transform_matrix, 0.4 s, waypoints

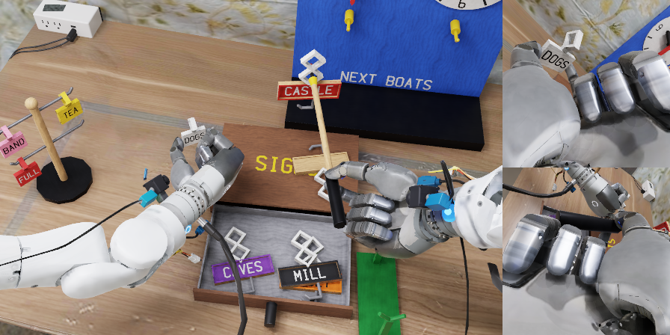R 506 -30 253, 26 96 -8, 6 7 100, 12, tips -39 -149 230, -39 -171 232, -15 -140 134, 6 -140 130, 26 -146 123. L 647 210 117, 82 57 0, 57 -82 -1, 39, tips -44 147 226, -44 199 227, -16 156 126, 5 157 121, 24 162 112. Camera 36 -18 883, 59 12 -80, 20 -98 0
right matrix: -0.964 0.060 0.261 0.506 0.265 0.068 0.962 -0.030 0.040 0.996 -0.081 0.253; gripper: 0.012; thumb: -0.039 -0.149 0.230; index: -0.039 -0.171 0.232; middle: -0.015 -0.140 0.134; ring: 0.006 -0.140 0.130; little: 0.026 -0.146 0.123
left matrix: 0.009 0.570 0.821 0.647 -0.005 -0.821 0.570 0.210 1.000 -0.010 -0.005 0.117; gripper: 0.039; thumb: -0.044 0.147 0.226; index: -0.044 0.199 0.227; middle: -0.016 0.156 0.126; ring: 0.005 0.157 0.121; little: 0.024 0.162 0.112

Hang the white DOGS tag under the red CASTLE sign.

right matrix: -0.964 0.060 0.261 0.506 0.264 0.067 0.962 -0.030 0.040 0.996 -0.081 0.253; gripper: 0.000
left matrix: 0.011 0.272 0.962 0.659 -0.001 -0.962 0.272 0.058 1.000 -0.004 -0.010 0.146; gripper: 0.000; index: -0.045 0.199 0.227
